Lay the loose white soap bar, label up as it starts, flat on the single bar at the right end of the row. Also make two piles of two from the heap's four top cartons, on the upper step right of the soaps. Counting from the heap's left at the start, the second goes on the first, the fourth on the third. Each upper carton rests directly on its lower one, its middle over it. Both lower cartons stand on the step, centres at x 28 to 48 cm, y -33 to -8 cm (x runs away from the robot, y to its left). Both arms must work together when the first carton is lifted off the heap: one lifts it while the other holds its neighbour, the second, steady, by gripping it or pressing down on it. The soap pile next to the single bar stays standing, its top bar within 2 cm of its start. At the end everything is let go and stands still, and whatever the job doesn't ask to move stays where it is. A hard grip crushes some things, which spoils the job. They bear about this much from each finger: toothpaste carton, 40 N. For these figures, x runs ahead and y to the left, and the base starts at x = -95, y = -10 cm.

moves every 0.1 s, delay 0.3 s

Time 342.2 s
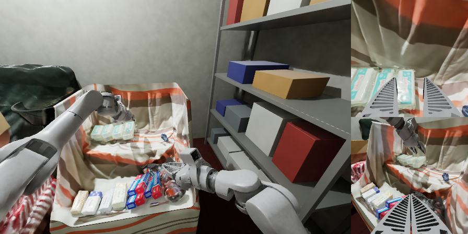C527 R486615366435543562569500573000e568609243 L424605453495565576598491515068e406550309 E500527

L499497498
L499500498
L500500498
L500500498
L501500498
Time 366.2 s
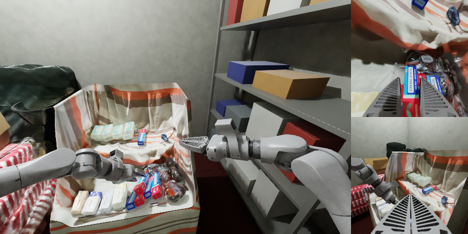C527 R503586369416527546548499588000e590602260 L452653385532580551590458511049e383546279 E500527

L503503498e501508498
L502503499e501508498
L501509494
L501506497
L500505499
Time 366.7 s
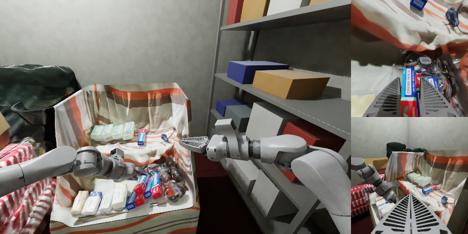C527 R503586369416527546548499588000e590602260 L453653386533580551589456511049e383547279 E500527

L500505499
L500504498
L500504499
L500504500
L501503500
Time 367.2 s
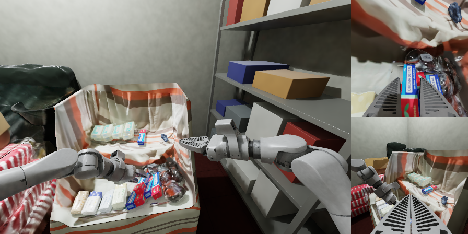C527 R503586369416527546548499588000e590602260 L454655385533580550589456511049e383549279 E500527

L500503500e501507498
L499502500e501507498
L500506496
L500504498
hold
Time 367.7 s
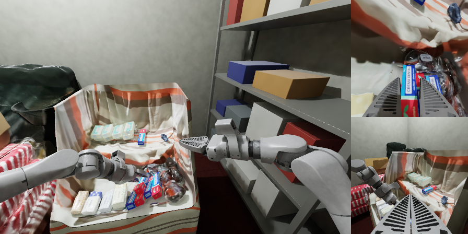C527 R503586369416527546548499588000e590602260 L454655386533580551589456511049e384550279 E500527

hold
hold
hold
hold
hold
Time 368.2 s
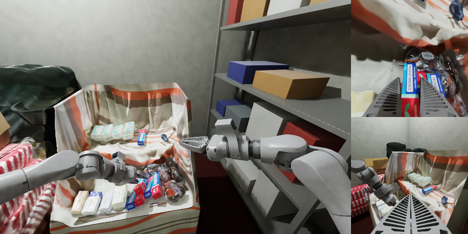C527 R503586369416527546548499588000e590602260 L454657385533580550590457511049e384551279 E500527

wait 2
L499500499500500500495
L499500500500500500495
L500500500500500500492
L500500500500500500492
L500500500500500500492
L500500500500500500492
L500500500500500500495
L500500500500500500495
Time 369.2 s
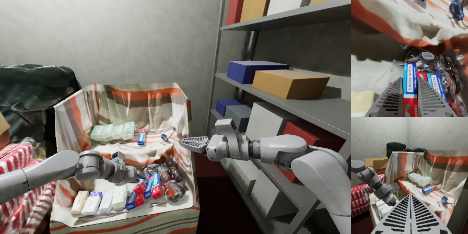C527 R503586369416527546548499588000e590602260 L454657385533580550590457511036e384551279 E500527

L497492502500500500506
L494484505
L491474508
L490468509501500501500
L492462512504500505500
